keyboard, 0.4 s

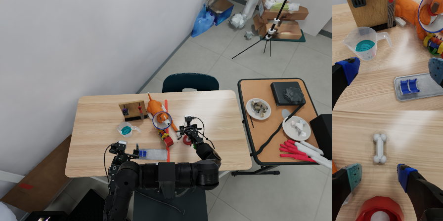R 123 1245 507, -6 82 57, 99 0 11, 45. L -228 1074 342, 17 47 86, 98 0 -19, 88. Camera 1276, -1 89 46, 100 1 0

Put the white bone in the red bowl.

R> f10 w8 x10
